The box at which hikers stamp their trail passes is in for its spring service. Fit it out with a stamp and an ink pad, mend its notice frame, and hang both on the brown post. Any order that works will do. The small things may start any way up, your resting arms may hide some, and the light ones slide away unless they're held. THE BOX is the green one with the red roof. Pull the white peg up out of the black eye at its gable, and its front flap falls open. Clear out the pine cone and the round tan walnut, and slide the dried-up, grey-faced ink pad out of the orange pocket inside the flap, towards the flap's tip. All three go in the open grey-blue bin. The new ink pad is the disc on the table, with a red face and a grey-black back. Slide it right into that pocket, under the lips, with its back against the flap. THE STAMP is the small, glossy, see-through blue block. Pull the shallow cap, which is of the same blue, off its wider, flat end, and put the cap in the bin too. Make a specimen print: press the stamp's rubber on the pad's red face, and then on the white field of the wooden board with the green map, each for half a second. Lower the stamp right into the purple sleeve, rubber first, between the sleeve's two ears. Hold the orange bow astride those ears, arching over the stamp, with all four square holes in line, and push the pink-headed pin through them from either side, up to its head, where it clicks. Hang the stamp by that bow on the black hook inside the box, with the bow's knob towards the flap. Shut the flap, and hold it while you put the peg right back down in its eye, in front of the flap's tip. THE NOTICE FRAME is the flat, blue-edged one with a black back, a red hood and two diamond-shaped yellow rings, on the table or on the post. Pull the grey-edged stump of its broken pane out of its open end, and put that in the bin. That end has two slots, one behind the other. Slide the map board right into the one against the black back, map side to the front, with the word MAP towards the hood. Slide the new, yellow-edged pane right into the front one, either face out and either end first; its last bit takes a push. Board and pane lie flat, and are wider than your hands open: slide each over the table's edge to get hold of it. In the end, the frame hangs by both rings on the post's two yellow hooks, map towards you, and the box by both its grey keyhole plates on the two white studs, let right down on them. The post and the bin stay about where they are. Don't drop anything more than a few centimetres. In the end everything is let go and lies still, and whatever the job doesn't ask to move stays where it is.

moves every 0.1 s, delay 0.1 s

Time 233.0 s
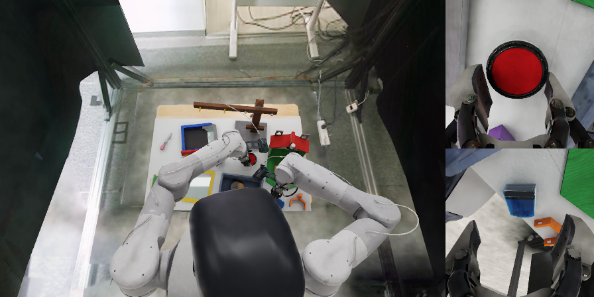C567 R557787316499598482562515577084e621713281 L529803361536593504515498401065e457710309

R498505498502498496500 L502509497
R497505497501498496496 L500507498
R497506498502497495500e493490514 L499506499
R496507497502496495500e492487515 L501506498
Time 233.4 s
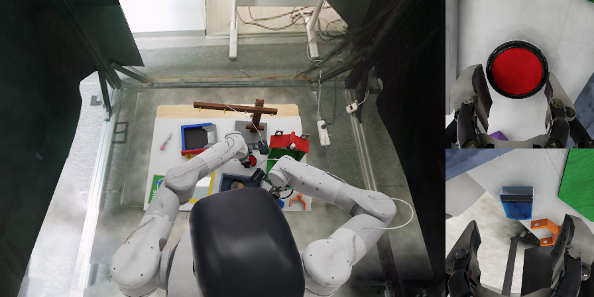C567 R556790315506599485560508579082e619712284 L530806361534594503515498401065e461711307

R499505498502496495500 L501505498
R498506498502497495500 L501506498
R498506497502497495500 L501506498
R498505497501498497500e492488513 L501504498
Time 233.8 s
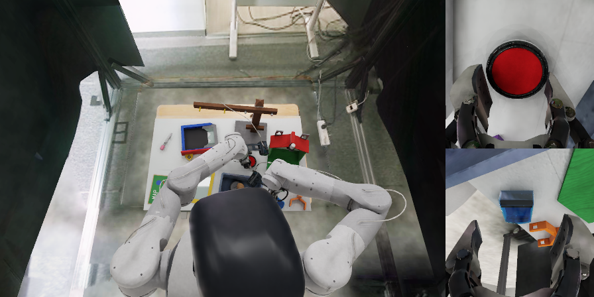C567 R555792315513598488557502582081e616710289 L530808360534594503515498401065e463712306

R499502497e495487510 L501502499
R502500502
L501500498500501500520
L501500498500501500520
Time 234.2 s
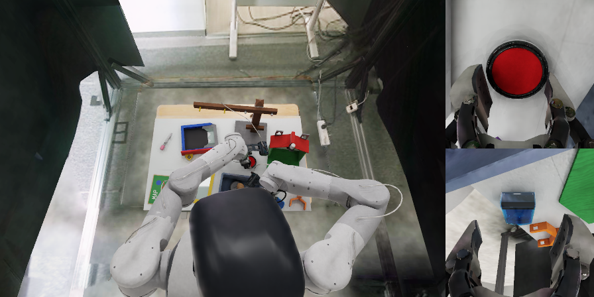C567 R555793314516598490556500583081e615707292 L530809360534594503515498401065e464713305

L500501499500500500517
hold
hold
hold
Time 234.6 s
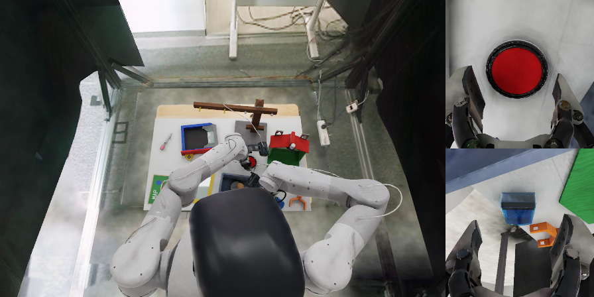C567 R555793314516598490556500583081e614707292 L530809360534594503515498401084e463713306

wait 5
R502511498500499500487 L495486500501501500500
R503523496500499500487 L489472499502501500500
R505529493499499499492 L488463500503501499500
R503518495e495497506 L496476499502502499500
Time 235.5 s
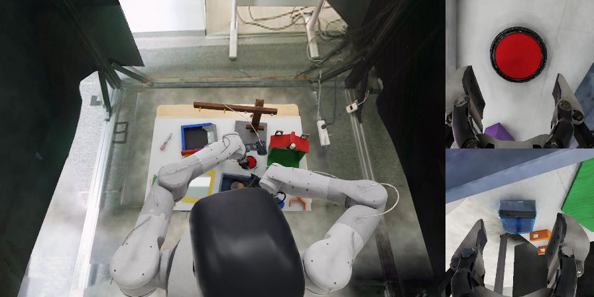C567 R555799314516598490555499583069e614708292 L526803360533594505515500401084e453710309

R503516496e495495506 L493478499508504498496
R505519501 L484473499515505498500
R504514499 L487481498510504499500
R502505498499499500460 L491482495509504498500e471495497
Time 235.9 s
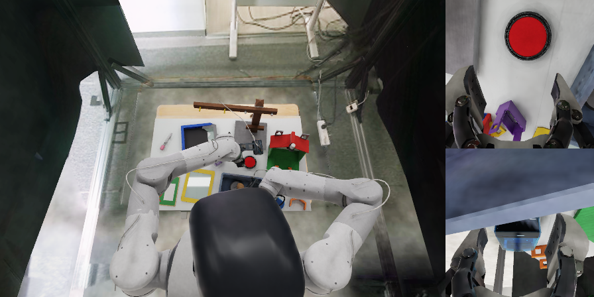C567 R556806312516598490555500583068e612709294 L521794361536592516511513401081e438704312

R500500500500499500460 L486476498515505498500e462494495
R501500500500500500460e498491505 L481472498516505497493
R501500500500500500460e497490506 L484471496516506497493
R502500501500500500460 L482473496517506498492
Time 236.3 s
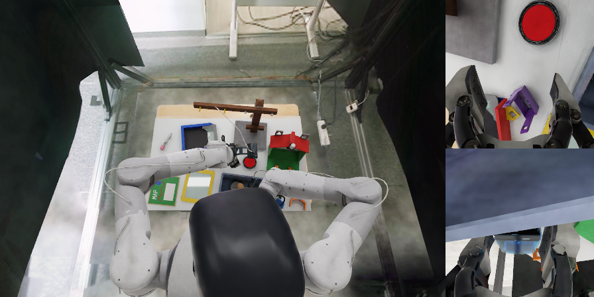C567 R556807312516598489555501584052e612708294 L516786361540587530506530405078e425702311

R501500501500500500460 L483475495517506498495
L485477493516506498494
L487478492516506498495
Re497493504 L490480490517506498494e476500485
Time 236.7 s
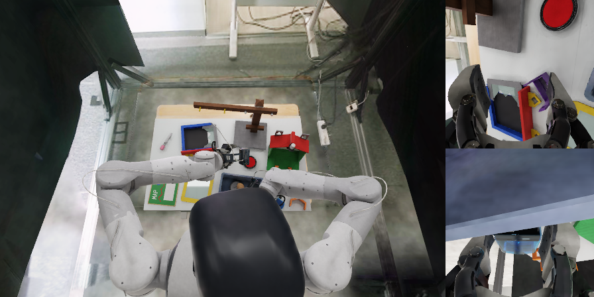C567 R556807312516598489555501584052e611706295 L508774361547573550500556417068e411697306

Re497492505 L492483488516505498500e479503485
L496487485515505497494
L497488485516505498495
L499491482515505498494
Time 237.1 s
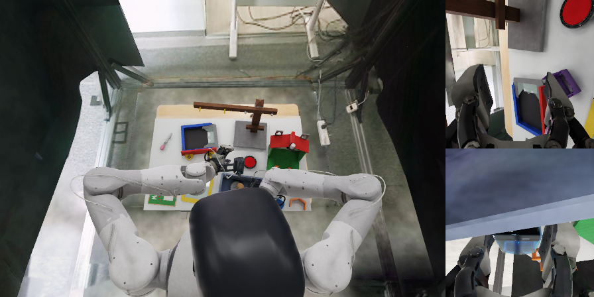C567 R556807312516598489555501584052e610705296 L505767358553558562497574433062e403697301

L501492481515505498500
L503494480516505498494
Re497494504 L505495479516505498495
Re497493504 L506497477515505499494
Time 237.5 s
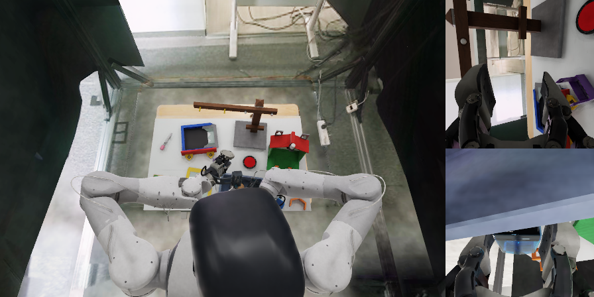C567 R556807312515598489555501584052e610704297 L506761351561536571497590457055e400700298

L508497477515505499500
L508498479514505498494e502518494
L506500483511504499495e501517494
L503500488509502499500
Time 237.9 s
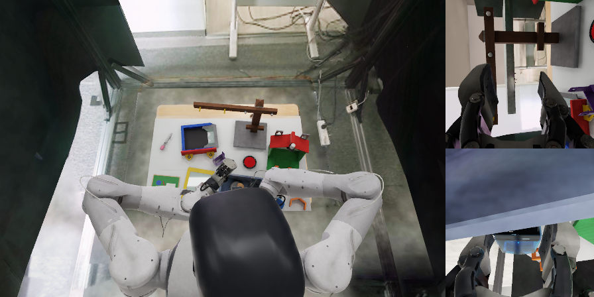C567 R556807312516598489555501584052e610703297 L509758344567519572497597478049e401704297

L503499493505501499500
L503501494504501500500
L503498494506502499500
L503500493505502499500
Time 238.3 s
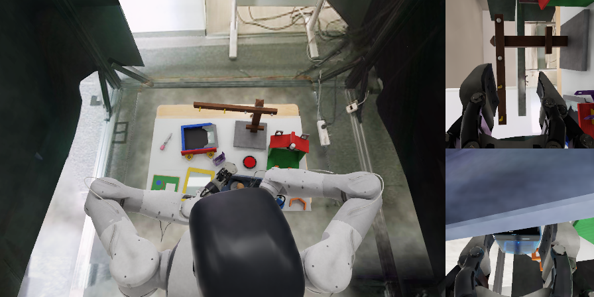C567 R556807312516598489555501584052e610703297 L510757340569510572498599488046e401708296

Re497495503 L503500494504501500500
Re497495503 L503499494504501500500
L503499494505502500500
L502500496504501500500
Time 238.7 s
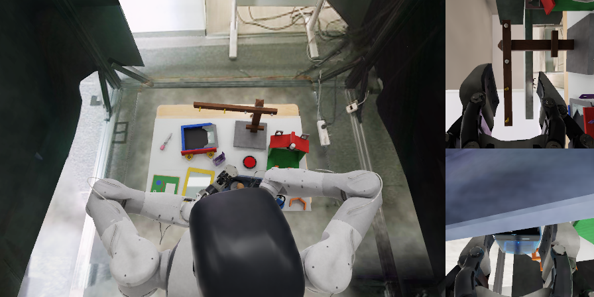C567 R556807312516598489555501584052e609702298 L511756337571504570499600496046e402710296

hold
hold
hold
hold
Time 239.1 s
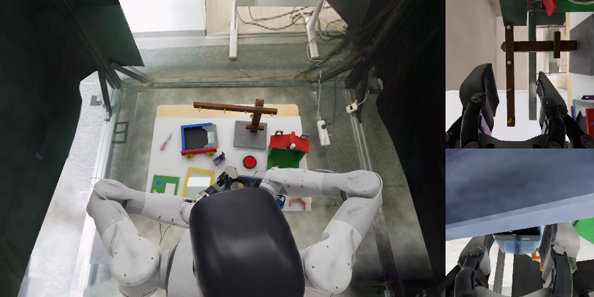C567 R556807312516598489555501584052e609701298 L511756336571502570499600498046e402710295

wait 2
R500485500
R500470500
R499463502
R493465508501505500490
R487467514501510500490
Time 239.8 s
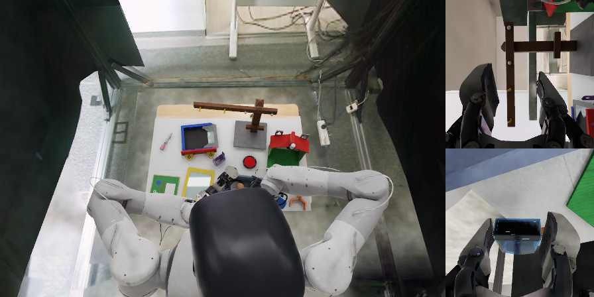C567 R556796312516598488556501583052e611697297 L511756336571502570499600498046e402710295

R488477514502508501490
R486481517502511500490
R482480519500516500490e485487512
R477478526501517501490e482484514
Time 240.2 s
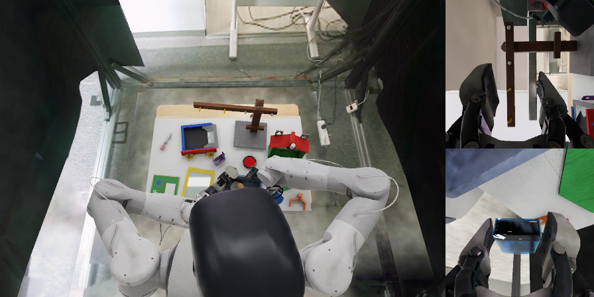C567 R551787317514598486569501572052e609693299 L511756336571502570499600498046e402710295

R480478527502517500490
R480478525501518500490
R479478524500518500490
R478478524501517500490e480487510
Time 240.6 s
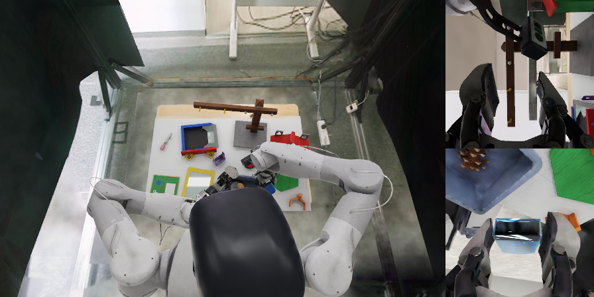C567 R543778327510598483585500552052e603689304 L511756336571502570499600498046e402710295

R477478524501517500490e480484510
R480478526502517500490 L500500500
R480478525501518500490
R478478523500518500490 L500500499
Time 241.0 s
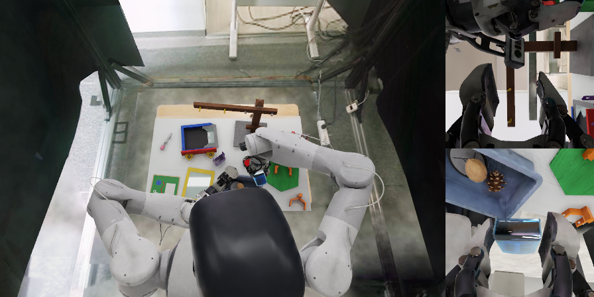C567 R534770336506598481596500528052e595684308 L511756336571502570499600498046e402710295

R477478523500518501490e478484507 L500500499499500500500
R486486514501510501490e485482503 L501500500
R493488516502508499490
R489488513500511499490
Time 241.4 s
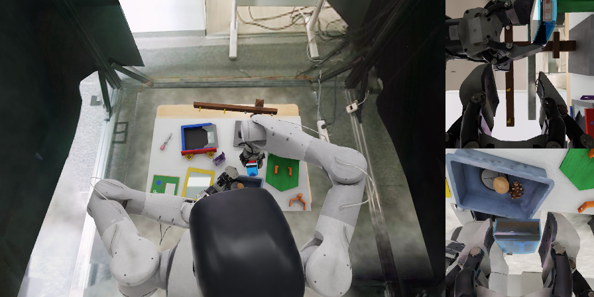C567 R527763344501598481600500508052e588680310 L511757336571503570499600497046e402710295

R487486514500511500490
R491491508500506501490e489488501
R493492507500505501490e490485500
R496493509501505499490
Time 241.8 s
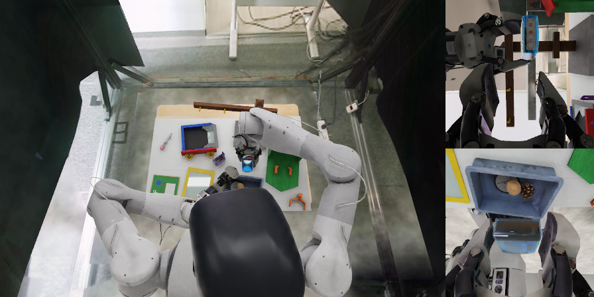C567 R523759347498598480600501496052e584678311 L511756336571503570499600497046e402710296

R495493509501506500490
R494494506500505500490
R494494505500504500490e489488499
R494495503500503501490e489485499
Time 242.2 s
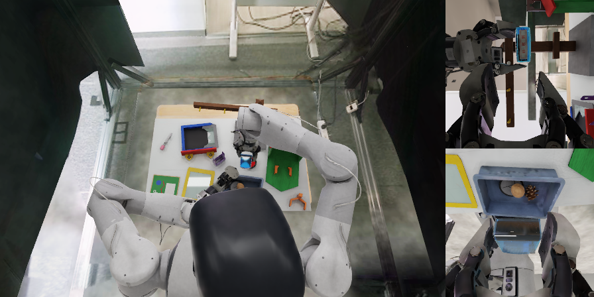C567 R521757350497598480599500488052e581675311 L512756336571503570499600497046e402710296

R499495507502503499490
R498496506501503499490
R497496504500502500490
R498498502e493492499
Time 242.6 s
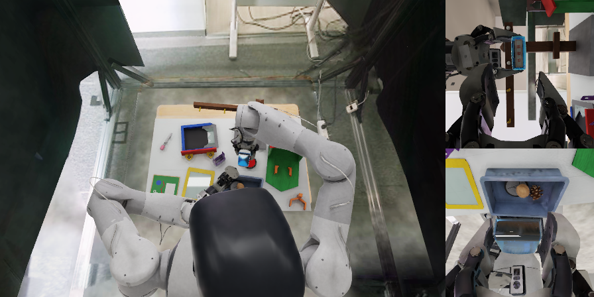C567 R520755352497598482599500485052e578672311 L512756336571503570499600497046e402710296

Re495492498
R502499502
hold
hold
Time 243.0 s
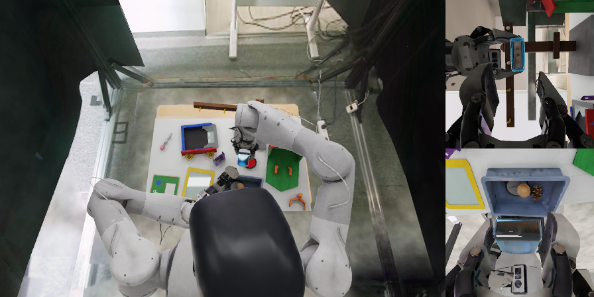C567 R520755353497598481599500484052e576670311 L512756336571503570499600497046e403710296

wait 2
L506500506
L511500512
L511500513501499501500
L509500511
L506500508
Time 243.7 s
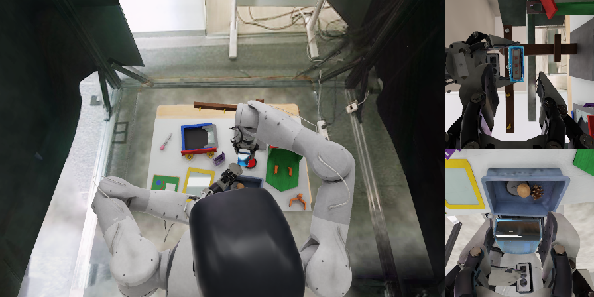C567 R520755353497598481599500484052e576670311 L516756340571503570498600497046e406711298

L505500507
L504501506
L504500506
L504500506
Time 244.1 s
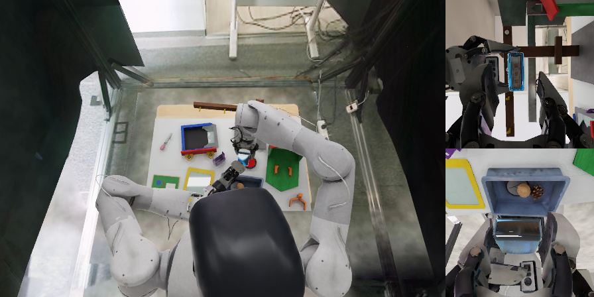C567 R520755353497598481599500484052e576670311 L518756342571503570498600497046e408711299

L504500506
L504501505
L502501504501500500460
L500500502500500500460
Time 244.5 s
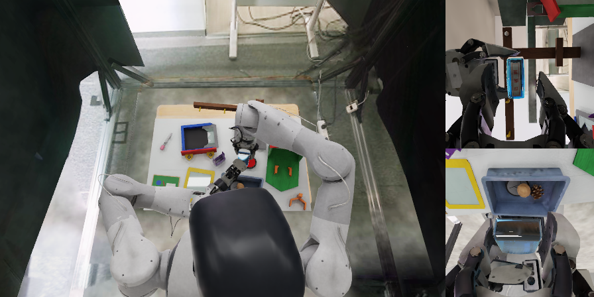C567 R520755353497598481599500484052e576670311 L520757344571503570498600498039e410712300

L499500501500500500468
L499501500500500500481
L499501500500500500481
L499501500500500500481
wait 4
R500500503 L499501498
R501500507 L498501496
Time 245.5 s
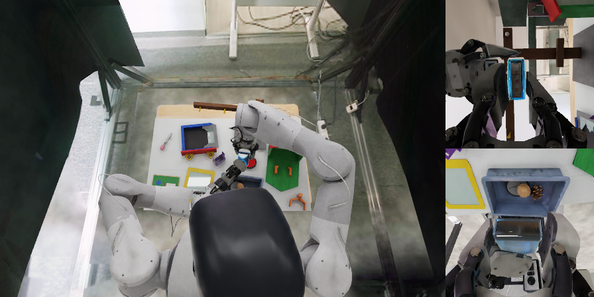C567 R520755353497598481599500484052e575669311 L520756344571502570498600498020e410712300

R502501510 L499501494
R504501512e488492499 L500502493
R505501513e488490498 L501502492
R508499516504501498490 L503501491
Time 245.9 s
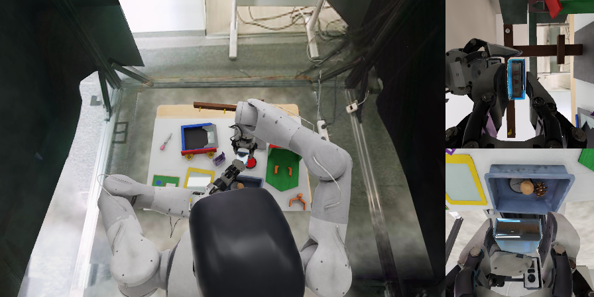C567 R518755353495597478599502485052e573669311 L518756345570502571498600499019e409712300

R509499518504502498490 L503502489
R510500519504502498490 L504502488
R510500519505502498490e493495499 L504503488
R511500518505502497490e494494498 L505503488
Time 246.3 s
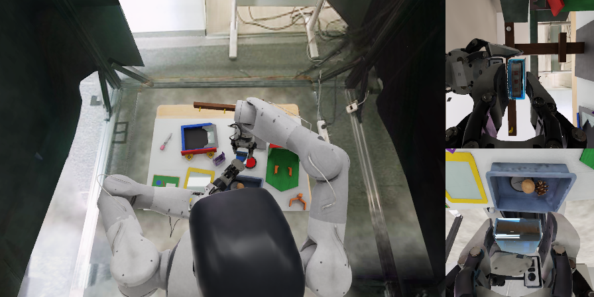C567 R517755353494597476599502485052e570668311 L518756345569502572498600499019e409712299

R512499519506501497490 L506503489
R511499519506501497490 L506503489
R511499519506502497490 L505503489
R512499519506502498490 L505503489
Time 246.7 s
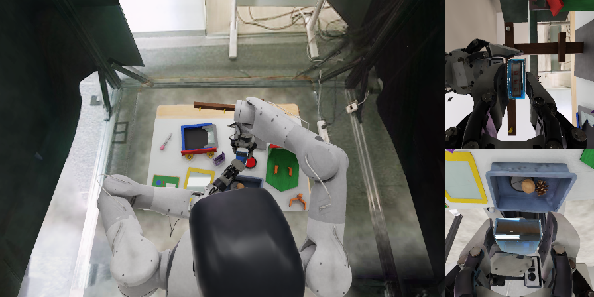C567 R517755353495597475599502485052e568667311 L518756345569502572498600499019e409712299

R512499518506502498490 L506503489
R512499518506502498490 L506503489
R511499518506502497490 L505503489
R511499518506502497490 L505503489
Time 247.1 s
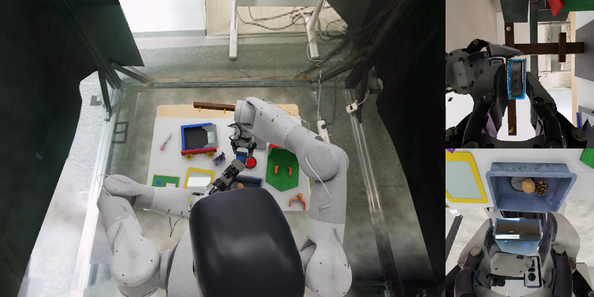C567 R517755353495597475599502485052e569667311 L518756345569502572498600499019e409712299

R511499518506502498490 L505503489
R510499513506502498490 L506503492
R510499508506502498490 L506503495
R509499503505501498490 L506503498
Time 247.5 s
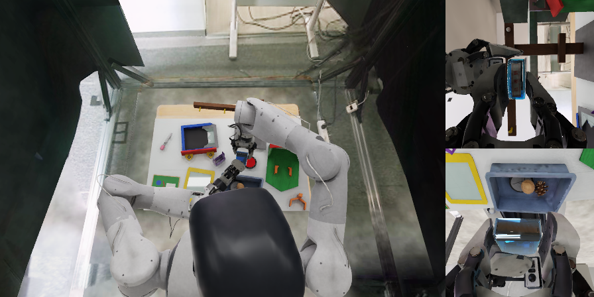C567 R518755353495597477599501484052e569666311 L518756344570502572498600499019e409712299

R506499499504501498490e501488495 L504502501
R503499500e497490496 L502502501
R502499500
R501500500500499500521 L500502501
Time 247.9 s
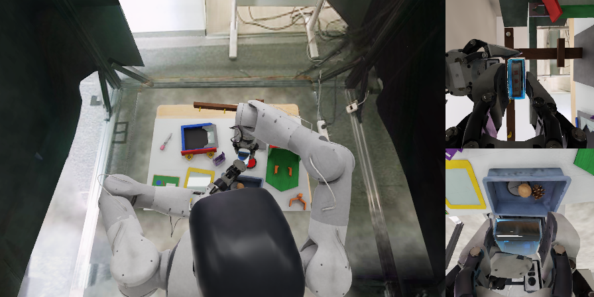C567 R520755353496598481598500483052e571663309 L520756344571502570499600498019e409712300

R501500500500499500521 L499502501
R501500500500500499517
hold
hold
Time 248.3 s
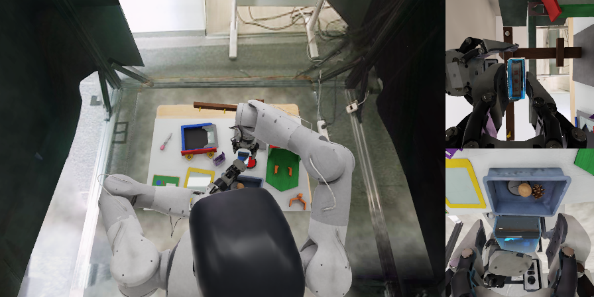C567 R519755353496598481599501483072e570663309 L520756344571502570499600498019e409712300

R502501500
R502501500
R502492502
R502484503
R501482505
R501486504
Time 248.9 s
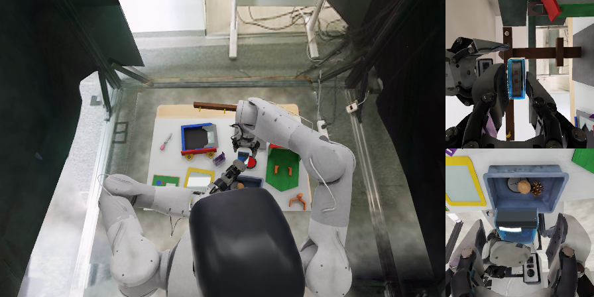C567 R520751353497598480599500483072e570661308 L520756344571503570498600498019e409712300

R501489503e490487494
R501492503e489487494
R504493504
R503494503
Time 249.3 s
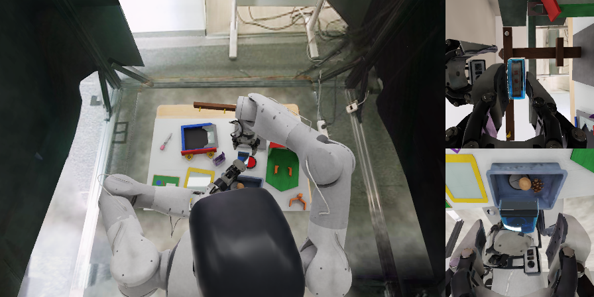C567 R519747354496598481599500483072e567657307 L520756344571503570498600498019e409712300

R501494502
R501494502e492491495
R501495502e490491495
R503497502
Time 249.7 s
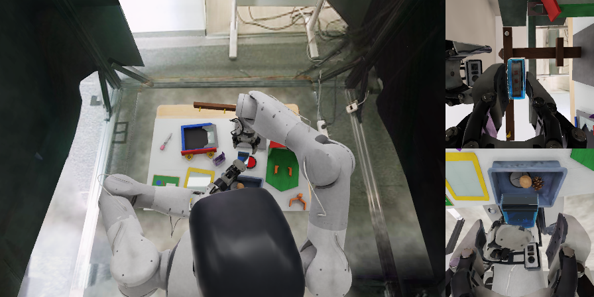C567 R519744354496598480599501483072e565655306 L520756344571503570498600498019e409712300

R502499501
hold
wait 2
R499501499501499508500 L492498498501507497490
R497501498501498515500 L483496497502515495490
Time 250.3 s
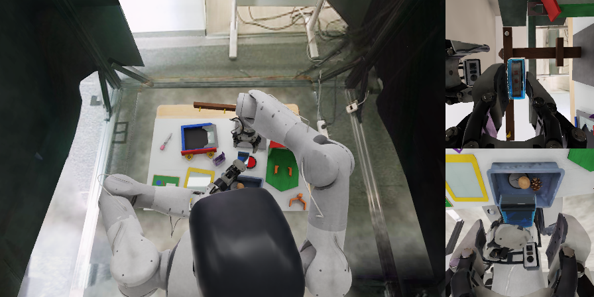C567 R520743355495598482599502484072e566654305 L520756344573502568500600498019e408711300

R497500497500499517494 L474498500503516496490
R495501496501498518494 L475497500503516495490
R495501496501498518493 L476497500503516495490
R496501495500498518500 L476497500504516496490e485499487
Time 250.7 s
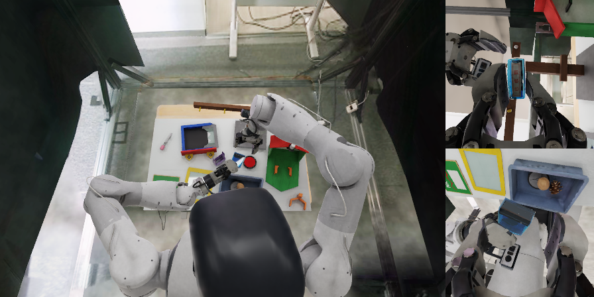C567 R519743354471594484595527487066e579655304 L512754342588493547509600499019e401705297

R495501496500498518494 L476497500504516496490e487505486
R496502496500499517500 L474495502503515494490
R495502496501499517495 L476495501503516494490
R496502496501498517500e529524498 L478497500504516495490e500511494
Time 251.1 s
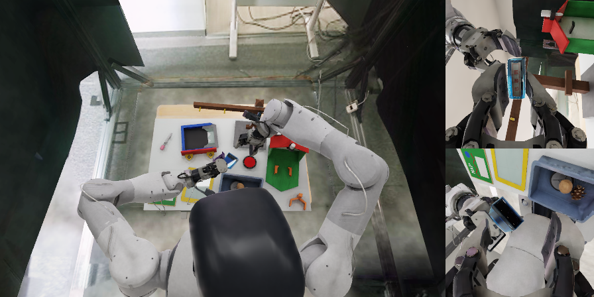C567 R517743353449584484586551491060e591660303 L503752340596484523517599499019e397705294

R498501497500499511500e519518499 L487498502503509498490e499514491
R497501498499500509500 L488498504502506498490
R495500498500499510500 L487496499502509496490
R498502498500499510500 L488498501502508497490
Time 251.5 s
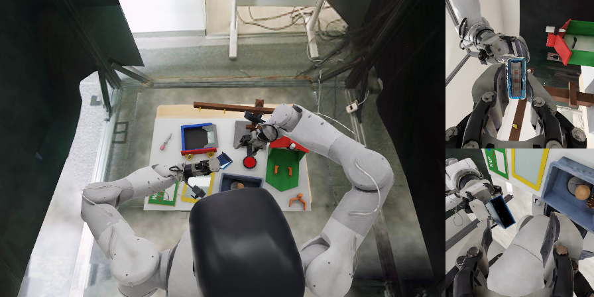C567 R516743353435575485576565493058e598667302 L497751340597478506522598499019e397709292

R499501498500499507500 L492499501501506498490e503517492
R498500497500499511493 L497500501e500517489
R495500497501498516493 L498499503
R497503496500499517492 L499499501
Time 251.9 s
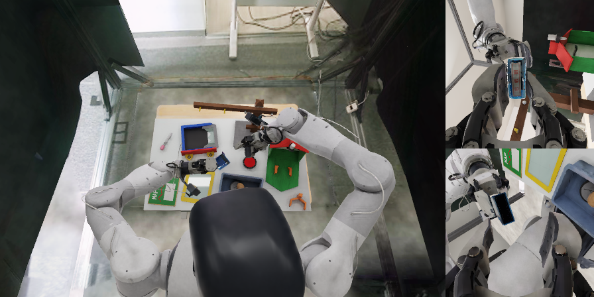C567 R515743352426566484567574496055e601671301 L495751339597476498524597498019e398713290

R497501497500499518500e514530498
R497501498500499518494e511532499 Le499509492
R497502498500499518500 Le499511490
R497502498500498517495 L498498502
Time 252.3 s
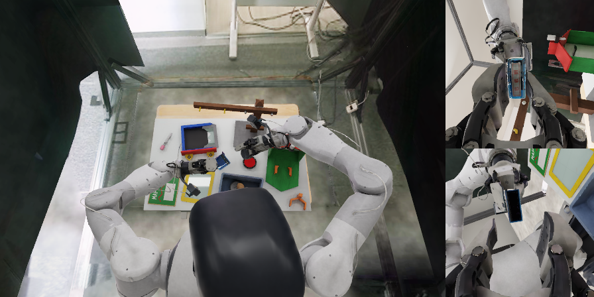C567 R514743351412545483546589499046e606682301 L495751339597477498523597498019e398715289

R497502499500499517500 L499498501
R498502500500500510500
R501504500
hold
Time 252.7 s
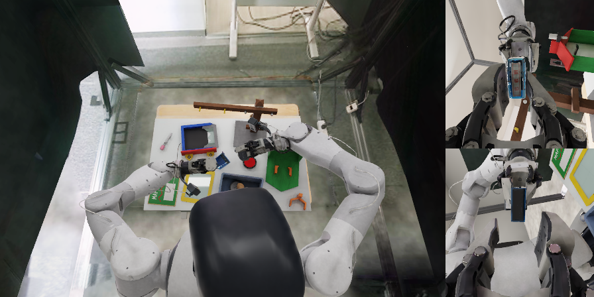C567 R512744350405526481526597501042e606691301 L495750340597476499524597498019e398717287

hold
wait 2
R492501495
R484503491
R483503488
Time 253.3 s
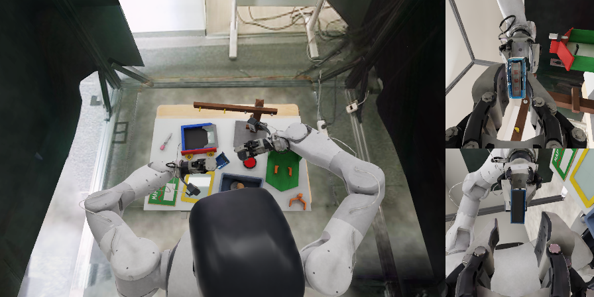C567 R511744350405525482526597501042e606691301 L495750340597476499524597499019e398717287

R486503490
R490503493
R491503495
R492503496
